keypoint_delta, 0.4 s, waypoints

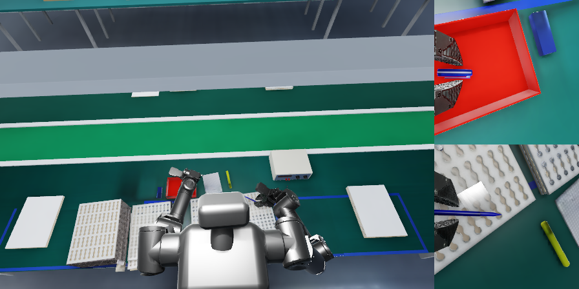R 216 1403 506, -42 88 22, 45 -1 89, 20. L -248 1411 602, -33 94 10, 28 0 96, 23. Camera 1427, -2 83 56, 100 2 0

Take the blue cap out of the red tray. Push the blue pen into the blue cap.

R499503501509500518492501483 L502503501492500479505500522
